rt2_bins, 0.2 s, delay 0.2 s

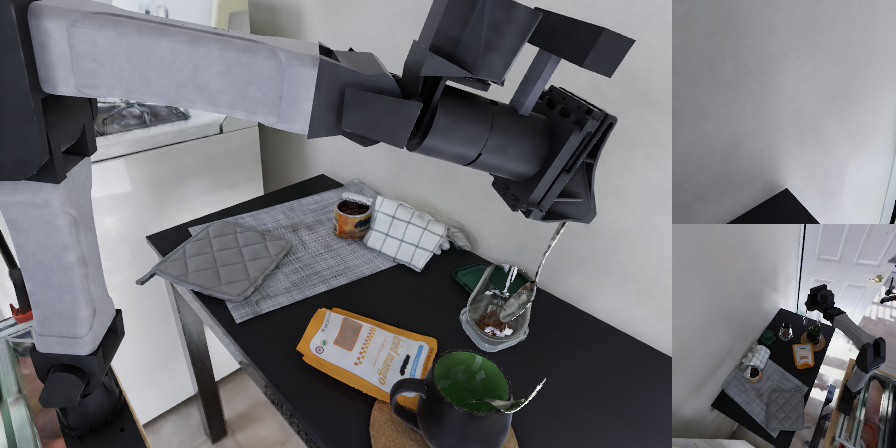R 432 -307 310, 81 -52 -29, -55 -83 -5, 11. Camera 29 -422 510, 54 65 -54, 77 -64 2

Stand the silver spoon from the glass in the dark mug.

0 124 126 128 129 127 132 255
